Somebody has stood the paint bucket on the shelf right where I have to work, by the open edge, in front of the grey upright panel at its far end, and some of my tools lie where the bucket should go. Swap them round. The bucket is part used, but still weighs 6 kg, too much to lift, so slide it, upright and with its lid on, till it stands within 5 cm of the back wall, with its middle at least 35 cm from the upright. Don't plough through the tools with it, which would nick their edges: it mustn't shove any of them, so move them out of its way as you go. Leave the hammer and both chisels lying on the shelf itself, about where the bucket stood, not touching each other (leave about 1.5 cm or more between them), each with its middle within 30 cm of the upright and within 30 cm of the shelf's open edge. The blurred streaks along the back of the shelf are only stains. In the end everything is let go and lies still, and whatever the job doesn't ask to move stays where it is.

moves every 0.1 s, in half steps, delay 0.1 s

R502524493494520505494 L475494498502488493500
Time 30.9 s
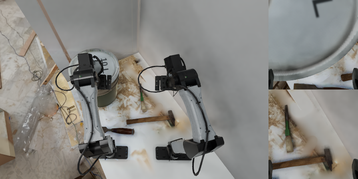C560 R543678355501589546600500497098 L456677358500587549600502497098

R502550485488540511494 L449486500502476485500
R504574478482562516489 L409478503506458471500
R507580475483576517492 L387470512511450461500
R507576475488586516488 L374472515517446450500
R509576474491592514492 L373478519522446443500
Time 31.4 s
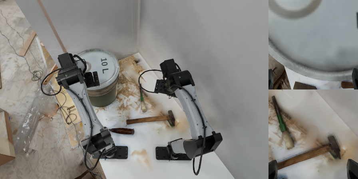C560 R543691351506594533596504471084 L438675358497587550597490523098

R509576474492594512488 L374494521525450438500
R507578472494596511492 L377504524530452434500
R509578471495596507491 L385526530530458428500
R506578468496596504494 L387538536530462425500
R506580468496596501500 L408564550528470420500
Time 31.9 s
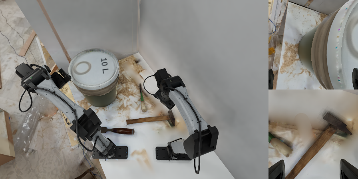C560 R543710344512598515562504422065 L405682360509579560566450556098

R508582466494596500500 L426582558525476417500
R506574468495588497500 L466600567518486417500
R503566470496580496500 L490608573513494419500
R501540480499554496500 L521608575509500425500
R504520489499534496500 L544612576504506429500
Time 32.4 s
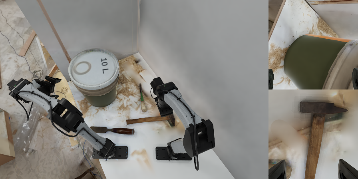C560 R543723339516599504521501402065 L394704368535567565529426561098

R505506493499518496500 L561610572502510436500
R503504492497510497500 L571608565501512441500
R505504490496506496500 L562592549499510450500
R505504490496504496500 L554574537500508460500
R506504489496502496500 L541550525503506470500
